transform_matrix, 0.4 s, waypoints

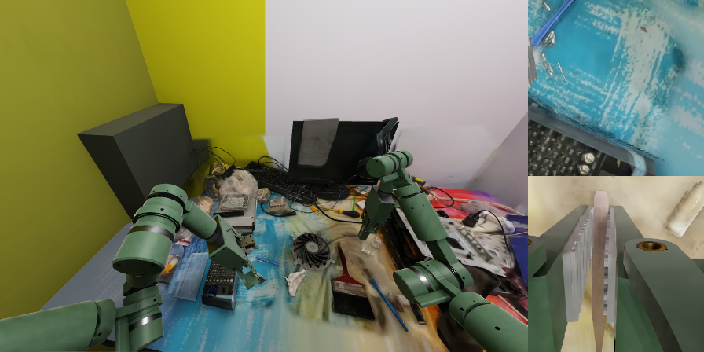R 550 -396 38, 0 0 -100, -98 20 0, 7. L 380 24 121, 17 -39 -90, -92 -39 0, 85. Base. Camera 110 -1 620, 83 0 -56, 0 -100 0
right matrix: -0.196 -0.981 0.000 0.550 -0.981 0.196 -0.004 -0.396 0.004 -0.001 -1.000 0.038; gripper: 0.007
left matrix: 0.354 -0.920 0.168 0.380 -0.833 -0.392 -0.391 0.024 0.426 -0.001 -0.905 0.121; gripper: 0.085
base: 0.000 0.000 0.000

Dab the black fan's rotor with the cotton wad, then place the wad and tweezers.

right matrix: -0.196 -0.981 -0.001 0.552 -0.981 0.196 -0.004 -0.385 0.004 0.000 -1.000 0.074; gripper: 0.001
left matrix: 0.355 -0.920 0.167 0.380 -0.833 -0.392 -0.391 0.024 0.425 -0.001 -0.905 0.121
